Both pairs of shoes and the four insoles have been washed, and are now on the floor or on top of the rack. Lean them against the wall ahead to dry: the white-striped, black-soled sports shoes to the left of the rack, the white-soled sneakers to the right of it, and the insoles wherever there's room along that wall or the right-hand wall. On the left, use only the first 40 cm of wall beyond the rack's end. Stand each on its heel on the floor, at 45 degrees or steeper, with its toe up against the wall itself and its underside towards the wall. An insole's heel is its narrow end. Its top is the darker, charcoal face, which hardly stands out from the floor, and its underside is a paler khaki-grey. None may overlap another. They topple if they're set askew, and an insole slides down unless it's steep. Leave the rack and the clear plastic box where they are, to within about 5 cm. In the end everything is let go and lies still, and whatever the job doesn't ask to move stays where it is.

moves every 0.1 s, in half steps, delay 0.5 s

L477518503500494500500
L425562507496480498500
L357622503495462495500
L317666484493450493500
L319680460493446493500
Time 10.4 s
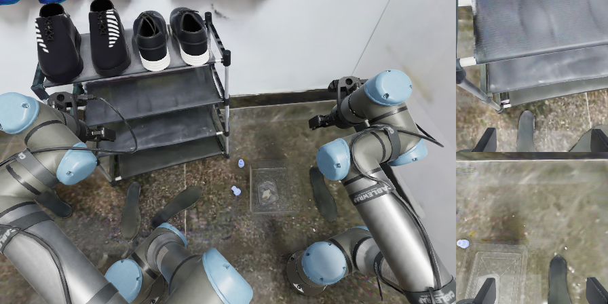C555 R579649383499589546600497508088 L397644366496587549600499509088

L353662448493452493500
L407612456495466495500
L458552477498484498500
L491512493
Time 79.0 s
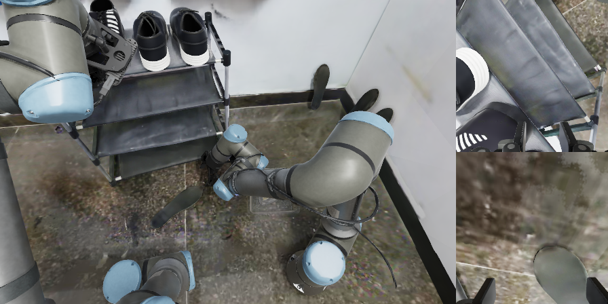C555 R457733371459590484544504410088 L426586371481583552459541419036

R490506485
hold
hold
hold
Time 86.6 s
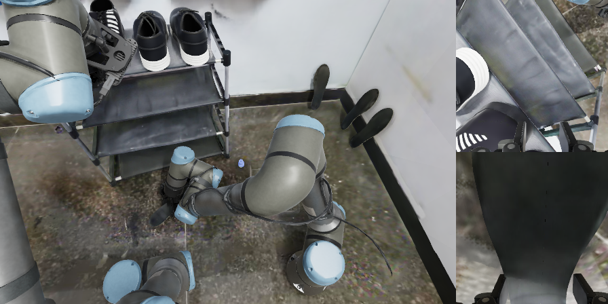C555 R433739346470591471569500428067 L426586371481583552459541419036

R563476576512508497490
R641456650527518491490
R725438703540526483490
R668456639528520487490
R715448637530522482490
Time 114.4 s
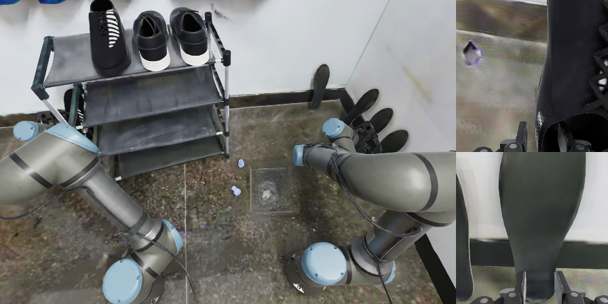C555 R656716402579562506511496401032 L302724435488580559596496526033

L487392494497532528500
L489388493495532528500
L493388489495532528500
L498386486495532528500
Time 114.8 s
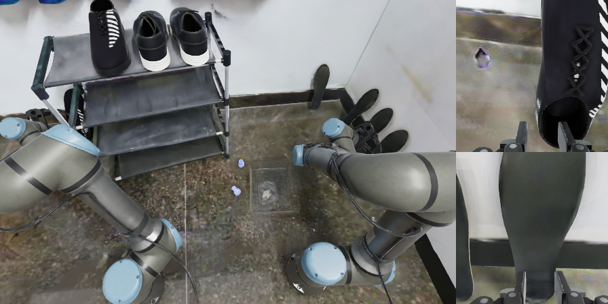C555 R656716402579562506511496401032 L302709429487580559598502518033

L498388484495534528500
L504386482495534528500
L508388481494534530500
L513388477494532530500
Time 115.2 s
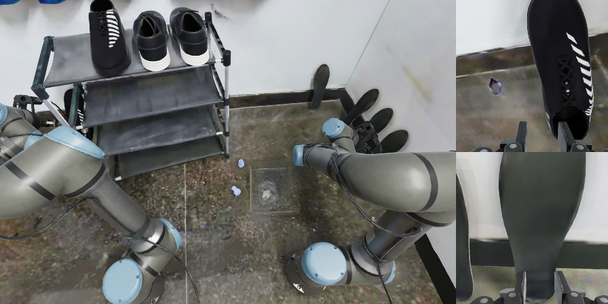C555 R656716402579562506511496401032 L300689428486579560598519497033

L513386475492532529500
L518388472493532527500
L522388470492532529500
L526390467494532530500
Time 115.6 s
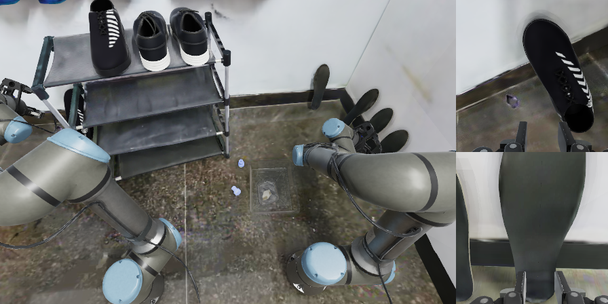C555 R656716402579562506511496401032 L301669425485578560590536476033

L528390467492532529500
L533394464493532527500
L537394462492532529500
L541396459492530529500
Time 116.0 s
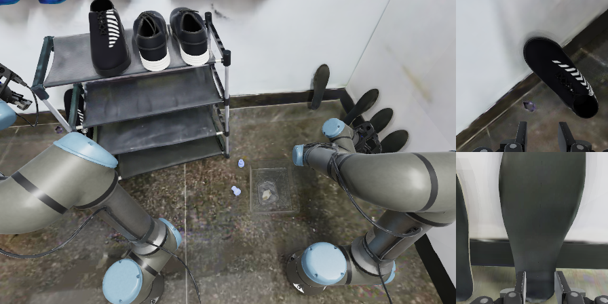C555 R656716402579562506511496401032 L305648421483578560575549457033

L545396459492530529500
L547398457492532529500
L550400456492532529500
L554404452490532529500
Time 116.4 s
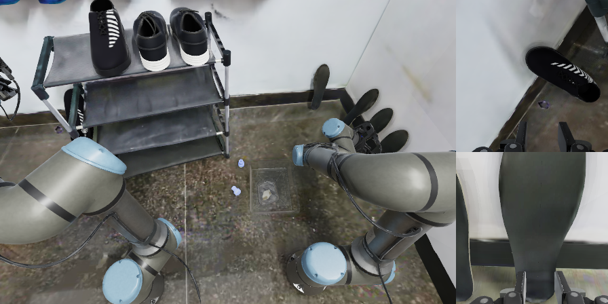C555 R656716402579562506511496401032 L311629415482578560554559440033

L558406451490530529500
L556416454491528527500
L551424458493526523500
L529456475496514514500
